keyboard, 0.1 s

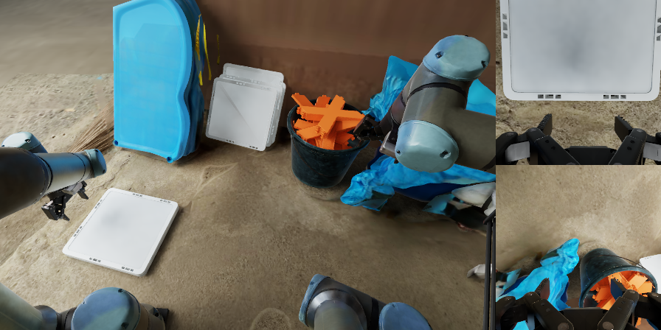R 326 475 476, 7 94 33, -87 -11 48, 88. L -592 789 509, 0 100 -1, -25 0 -97, 88. Camera 853, 0 74 67, 100 0 0

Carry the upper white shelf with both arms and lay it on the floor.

R> a6 f3 s1 e3
